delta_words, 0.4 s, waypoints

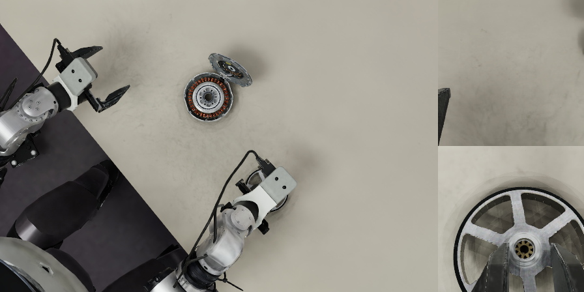R 91 1412 34, 42 82 38, 67 0 -74, 24. L -195 1335 253, 72 48 50, 57 0 -82, 82. Camera 1454, 0 100 9, 100 0 0

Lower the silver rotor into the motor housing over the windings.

R left 2 away 2 tipaway 0 open 1 L right 1 tipaway 0
